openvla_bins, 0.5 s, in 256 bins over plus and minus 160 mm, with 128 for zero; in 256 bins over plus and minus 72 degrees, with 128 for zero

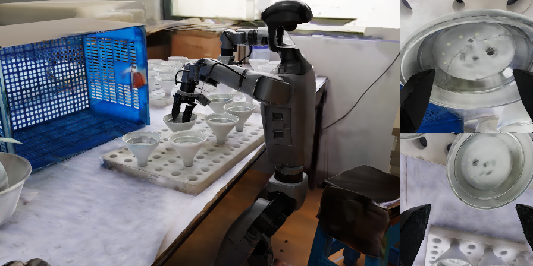R 106 -203 1628, 2 93 36, -96 -9 27, 81. L -70 -43 1428, -25 95 21, 45 30 -84, 78. Camera 590, 0 -93 -36

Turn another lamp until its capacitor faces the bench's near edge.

128 128 128 128 128 128 254 132 108 85 131 112 116 207
